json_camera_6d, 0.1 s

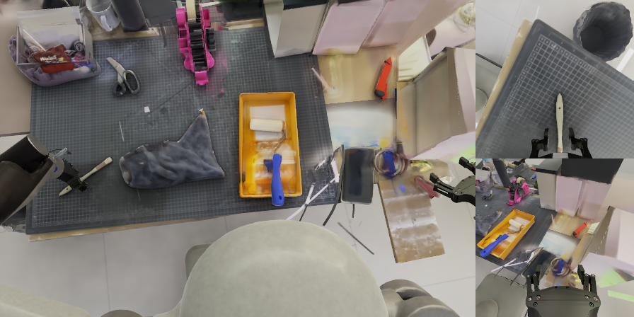R 455 28 815, -37 -57 73, 89 -44 11, 69. L -441 54 1056, 5 24 97, -62 -76 21, 38. Camera 1066, 0 -26 -97
{"right": {"position": [0.455, 0.028, 0.815], "rotation": [-0.257, -0.693, -0.674, 0.892, -0.438, 0.110], "gripper": 0.069}, "left": {"position": [-0.441, 0.054, 1.056], "rotation": [-0.784, 0.611, -0.110, -0.619, -0.756, 0.213], "gripper": 0.038}}

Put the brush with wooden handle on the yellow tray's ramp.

{"right": {"position": [0.455, 0.028, 0.815], "rotation": [-0.257, -0.693, -0.674, 0.892, -0.438, 0.110], "gripper": 0.069}, "left": {"position": [-0.443, 0.053, 1.059], "rotation": [-0.784, 0.612, -0.108, -0.619, -0.757, 0.209], "gripper": 0.038}}
